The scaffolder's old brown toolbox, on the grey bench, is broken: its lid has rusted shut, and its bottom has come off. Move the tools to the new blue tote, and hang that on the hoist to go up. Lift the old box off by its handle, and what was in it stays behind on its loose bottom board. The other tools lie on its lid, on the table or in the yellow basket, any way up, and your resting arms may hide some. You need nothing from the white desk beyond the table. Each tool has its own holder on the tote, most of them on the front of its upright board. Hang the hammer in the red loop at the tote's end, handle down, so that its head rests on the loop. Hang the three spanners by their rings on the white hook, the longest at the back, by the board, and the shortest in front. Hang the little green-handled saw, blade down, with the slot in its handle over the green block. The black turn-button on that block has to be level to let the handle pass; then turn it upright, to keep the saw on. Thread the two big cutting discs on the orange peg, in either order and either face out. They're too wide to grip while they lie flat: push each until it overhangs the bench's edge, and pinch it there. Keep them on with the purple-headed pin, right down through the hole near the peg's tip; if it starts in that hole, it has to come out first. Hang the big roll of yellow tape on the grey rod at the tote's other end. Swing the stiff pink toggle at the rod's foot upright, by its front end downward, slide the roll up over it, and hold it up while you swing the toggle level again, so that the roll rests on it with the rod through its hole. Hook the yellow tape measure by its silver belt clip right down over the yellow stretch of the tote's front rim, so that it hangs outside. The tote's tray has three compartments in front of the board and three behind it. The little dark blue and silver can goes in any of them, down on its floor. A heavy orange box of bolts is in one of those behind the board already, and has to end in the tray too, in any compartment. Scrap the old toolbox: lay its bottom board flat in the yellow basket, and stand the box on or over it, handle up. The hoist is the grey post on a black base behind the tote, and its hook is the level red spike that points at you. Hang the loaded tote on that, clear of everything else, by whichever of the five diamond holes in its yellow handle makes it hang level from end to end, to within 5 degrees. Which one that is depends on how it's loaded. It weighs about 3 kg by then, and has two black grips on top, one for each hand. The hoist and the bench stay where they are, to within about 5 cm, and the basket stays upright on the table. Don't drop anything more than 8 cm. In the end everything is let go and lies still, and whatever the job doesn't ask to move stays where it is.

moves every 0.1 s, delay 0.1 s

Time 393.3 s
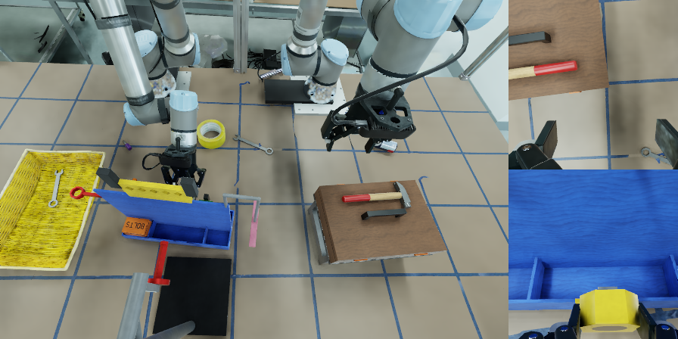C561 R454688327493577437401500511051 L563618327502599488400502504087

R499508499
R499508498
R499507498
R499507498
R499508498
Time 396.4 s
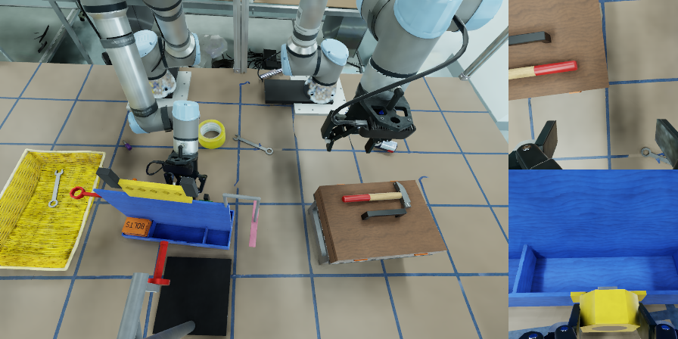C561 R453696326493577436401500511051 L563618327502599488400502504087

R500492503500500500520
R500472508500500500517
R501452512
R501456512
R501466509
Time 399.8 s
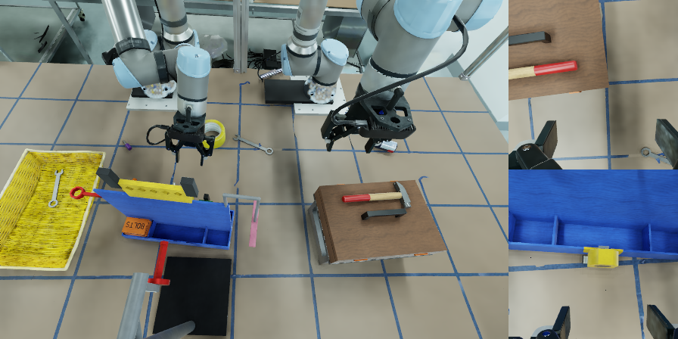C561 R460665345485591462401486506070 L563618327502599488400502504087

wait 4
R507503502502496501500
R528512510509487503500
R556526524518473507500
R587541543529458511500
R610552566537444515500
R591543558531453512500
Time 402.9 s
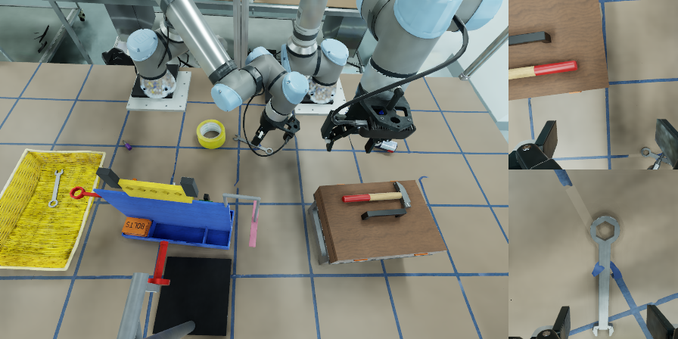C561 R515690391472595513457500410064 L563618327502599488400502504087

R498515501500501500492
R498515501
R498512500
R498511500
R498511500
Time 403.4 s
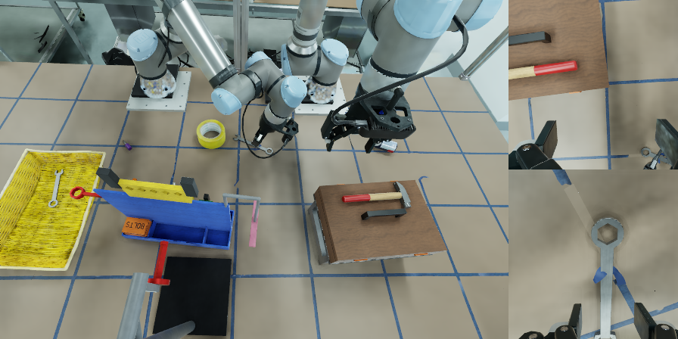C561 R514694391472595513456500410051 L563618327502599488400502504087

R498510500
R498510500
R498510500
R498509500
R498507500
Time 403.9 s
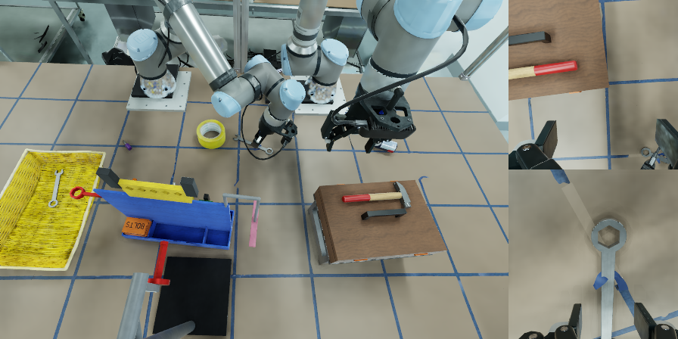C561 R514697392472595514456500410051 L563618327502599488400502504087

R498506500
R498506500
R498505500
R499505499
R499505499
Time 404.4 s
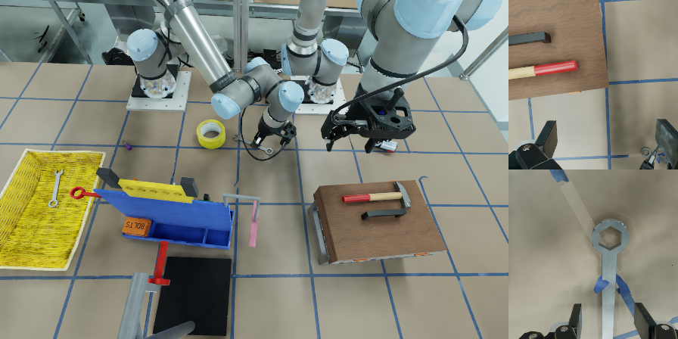C561 R514699392472595514456500410051 L563618327502599488400502504087

R499505499
R499505499
R499504500
R499504500
R498504500
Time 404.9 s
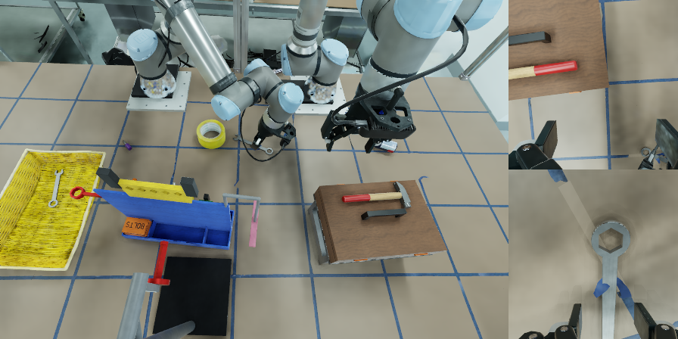C561 R513700392472595514456500410051 L563618327502599488400502504087

R498504499
R499505499
R499505499
R499504499
R499503499
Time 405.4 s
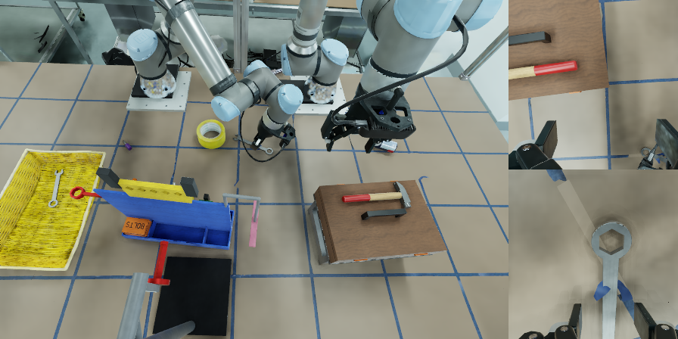C561 R513701392472595514456500410051 L563618327502599488400502504087

R499502499
R499501499500500500460
R499501499500500500460
R499500500500500500460
hold
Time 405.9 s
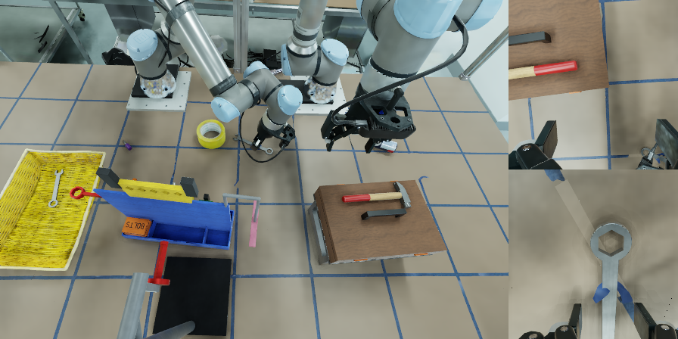C561 R513702392472595514456500410045 L563618327502599488400502504087

R499500500500500500462
R500499500500500500476
R500499500500500500488
R500499500500500500488
R500499500500500500488
hold
R500499500500500500514
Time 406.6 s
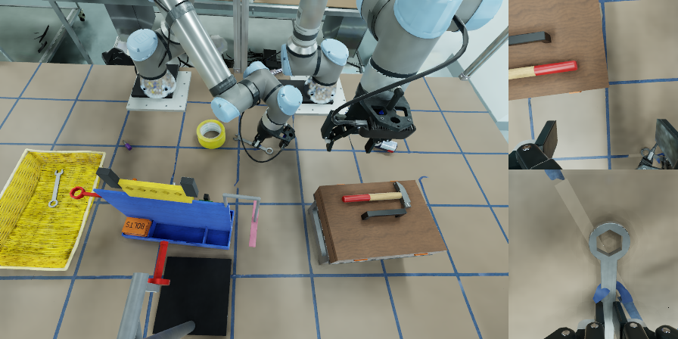C561 R513702392472595514456500410012 L563618327502599488400502504087

R500499500500500500510
R500499500500500500510
R500499500500500500510
R500499499500500500505
hold
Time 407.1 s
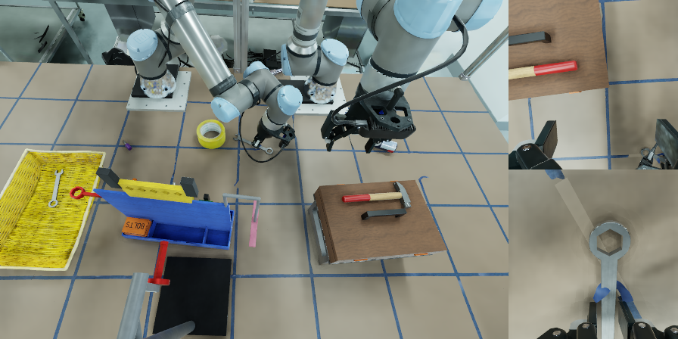C561 R513702392472595514456500410023 L563618327502599488400502504087

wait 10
R500501500
hold
hold
R500502501
R500502501
R499502501
R499503501
R499503501
R499503501
R499503501
R499504501
R499504501
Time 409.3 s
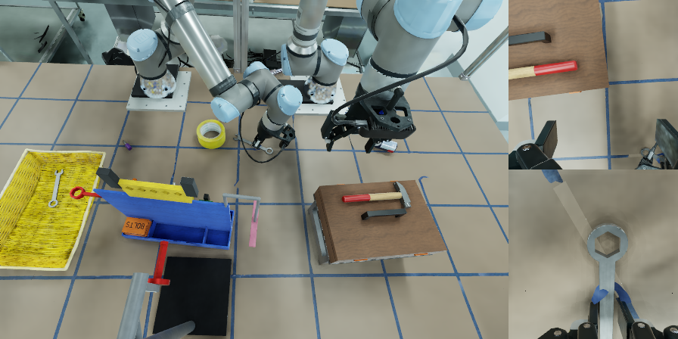C561 R513702391473595513456500410022 L563618327502599488400502504087

R499503501
R499502501
R499502501
hold
hold
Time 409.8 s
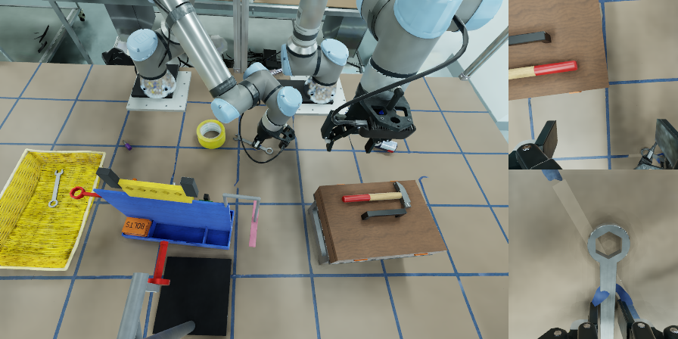C561 R513703392472595514456500410022 L563618327502599488400502504087

hold
R500500500
hold
R500499500
R500498500
R500497501
R500496501
R500495501
R501494501
R501495500
R501495500
R502496500
R502496499
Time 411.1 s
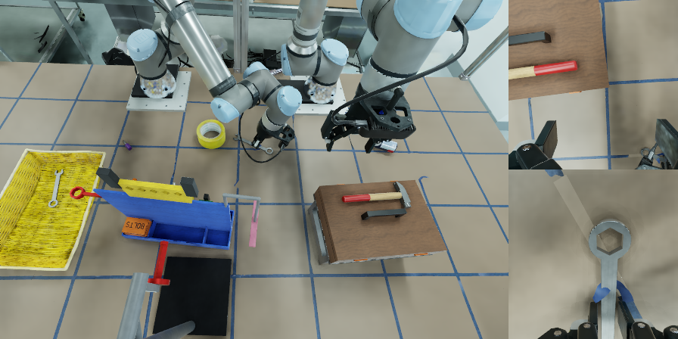C561 R513702392472595514456500410022 L563618327502599488400502504087

R502497499
R502497499
R502497499500500499478
R502497499500500500478
R502497500500500500478
R502497500
R501497500499500500488
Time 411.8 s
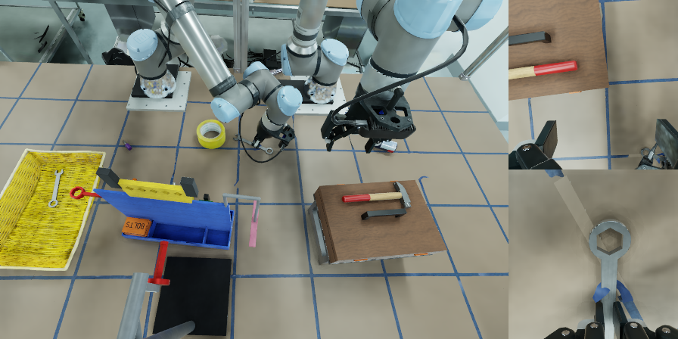C561 R513702392472595514456500410013 L563618327502599488400502504087

R501498500499500499488
R501498500499500499488
R501498500
R501497500
R501498500
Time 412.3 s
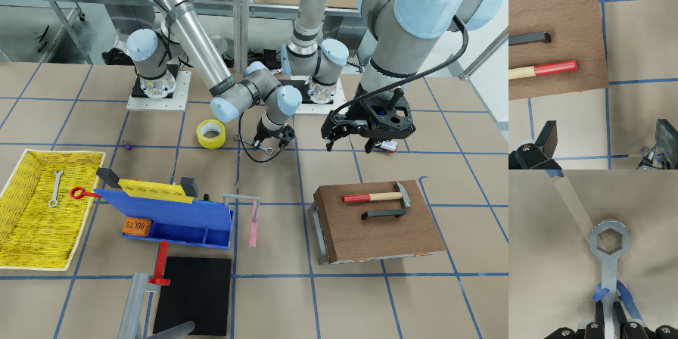C561 R513702392472595514456500410013 L563618327502599488400502504087

R501498500
R501498500
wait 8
R501495499
R501491499
R501480500499501499490
R502470501498501497490
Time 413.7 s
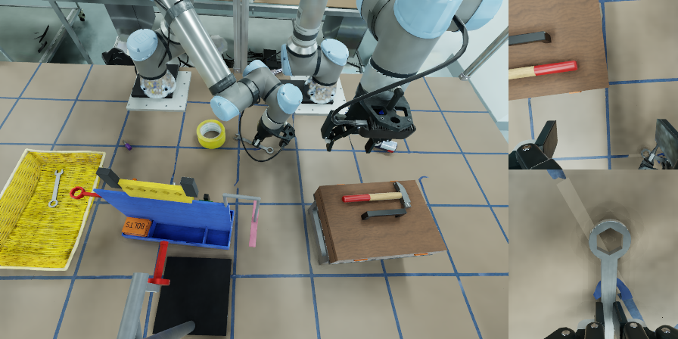C561 R513701392473595513456500410013 L563618327502599488400502504087

R504463505494503492490
R507459508490505486490
R508458511487507481490
R510458513484508477490
R508468511487506481490
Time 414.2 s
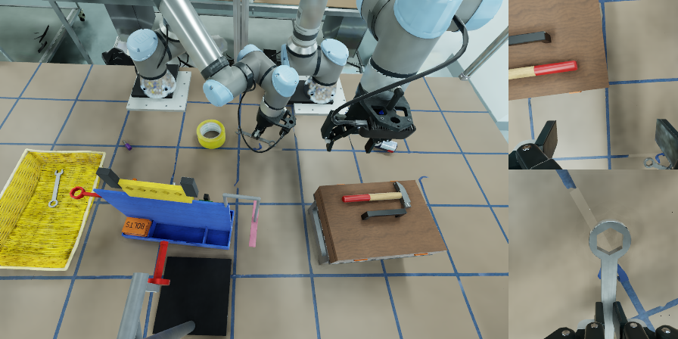C561 R515690393483598507453498412013 L563618327502599488400502504087

R506478508491504487490
R503488505495502493490
R501494503497501496490
R500498502
hold
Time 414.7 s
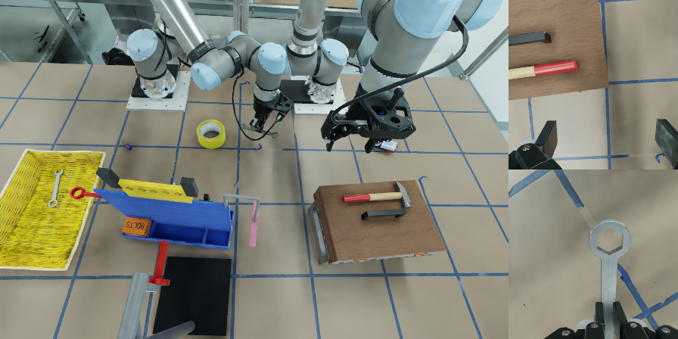C561 R517683395496600498449496414013 L563618327502599488400502504087

hold
R499501498500501500490
R497502490498503499490
R495502479495507497490
R491503464491511495490
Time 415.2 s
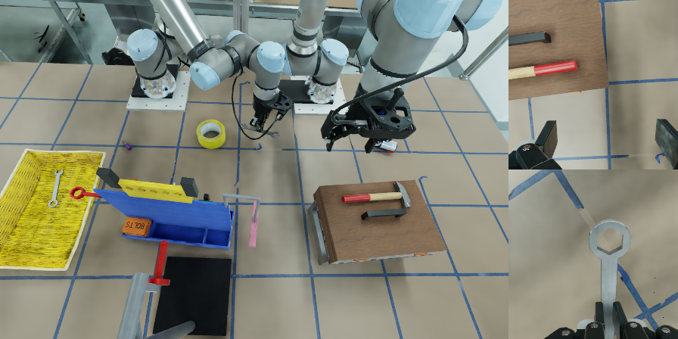C561 R517683395497600497448496415013 L563618327502599488400502504087

R486503449487515493490
R481501436484519491490
R474498425481523490490
R466495416478527488490
R457491411476530487490
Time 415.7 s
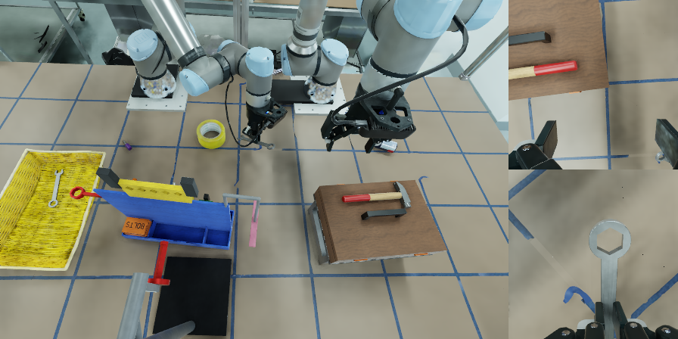C561 R513683379503598483435489425013 L563618327502599488400502504087

R448486409474532486490
R439481410472534485490
R431476414471535485490
R425472420471535484490
R420468428471534484490
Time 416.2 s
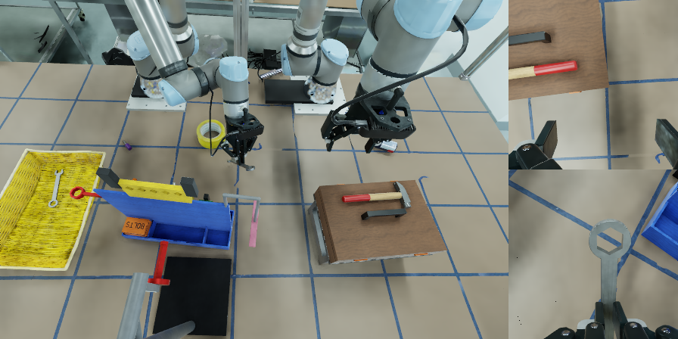C561 R497678353507589454412484455013 L563618327502599488400502504087

R417465438472533485490
R417464448473531485490
R420465458475529486490
R426467468478526488490
R434471476481522489490
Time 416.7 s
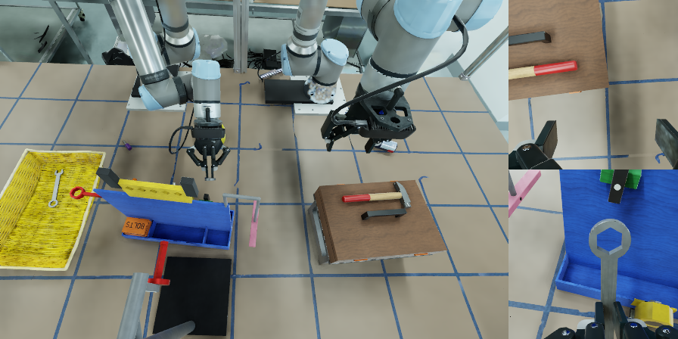C561 R474667334500571429401491491013 L563618327502599488400502504087

R446476484484518492490
R460483490488513494490
R473489494493509496490
R484495497496505498490
R491499498498503499490
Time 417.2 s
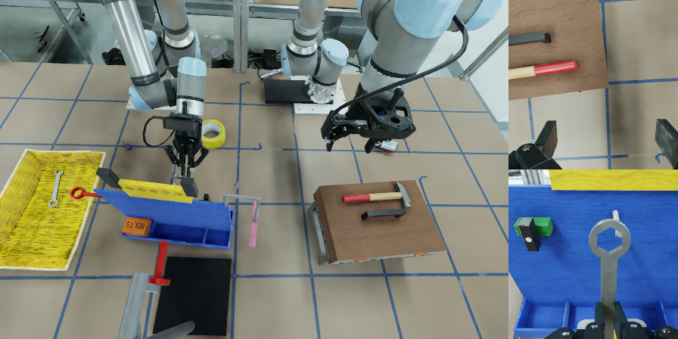C561 R459660330492559420400499509013 L563618327502599488400502504087

R495500499
R497501499
R497502500
R498502500
R498502500
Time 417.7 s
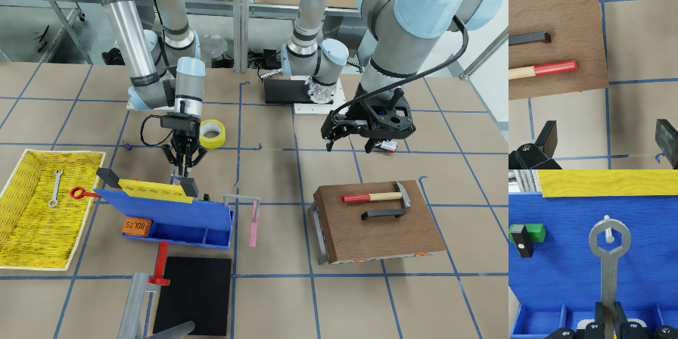C561 R458659329491558419401500510013 L563618327502599488400502504087

R498502500
R498502500
R498502500
R498502500
R499502500
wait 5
R500501498
R500502497
R500504494
R500505491
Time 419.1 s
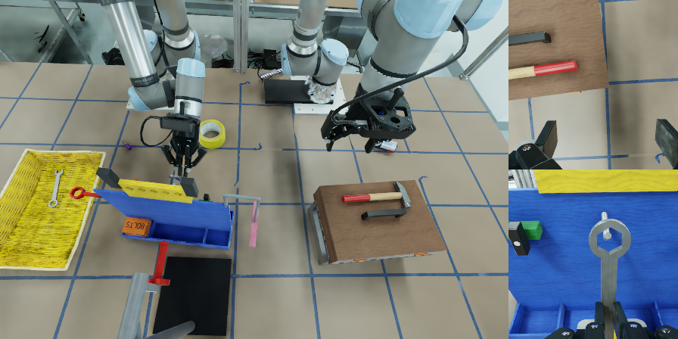C561 R457660329491558419401499511013 L563618327502599488400502504087

R500505489
R499505488
R499505489
R499505489
R499505490499500500490
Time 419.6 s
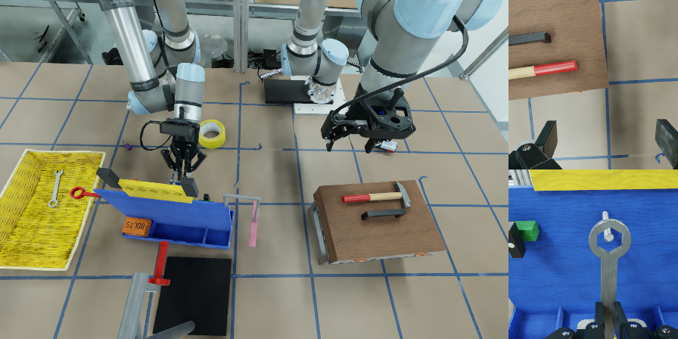C561 R457662326491558419401500511013 L563618327502599488400502504087

R500505491498500500490
R500504491
R500504491497500500490
R499504490496500500490
R499504489495500500490
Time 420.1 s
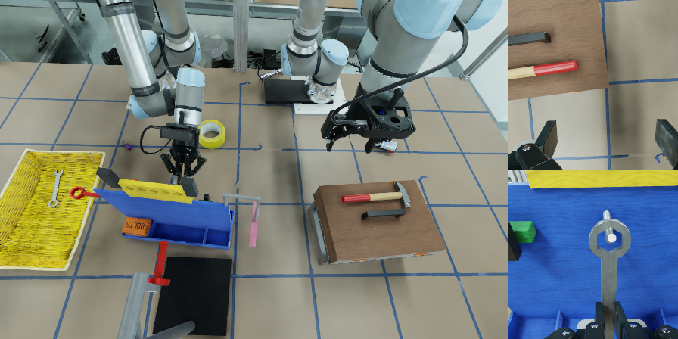C561 R457664324491557418401500511013 L563618327502599488400502504087

R498503487494500501490
R498502486493500501490
R498501485492500501490
R498501484491500501490
R499500487493500501490
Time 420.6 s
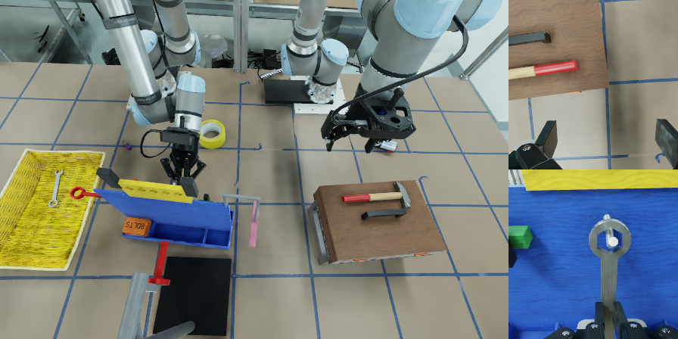C561 R456665320491552415401500511013 L563618327502599488400502504087

R499500487493500501490
R499500488494500501490
R499500490494500500490
R499500490494500500490
R499500490494500500490
